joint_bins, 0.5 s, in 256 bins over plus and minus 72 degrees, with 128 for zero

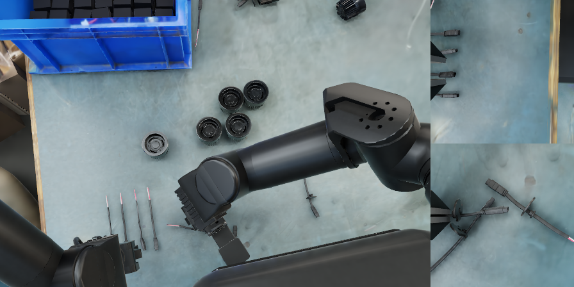R joints -58 -3 118 -75 44 -18 55, 239 55 16, 0 0 -100, -38 92 0, 3. L joints -90 24 -174 -129 -31 41 -24, 184 236 64, 10 0 -99, -3 100 0, 19. Camera 164 47 955, 24 -5 -97, -19 -98 0

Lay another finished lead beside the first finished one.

128 120 117 114 129 125 141 0 128 128 128 128 128 128 128 48
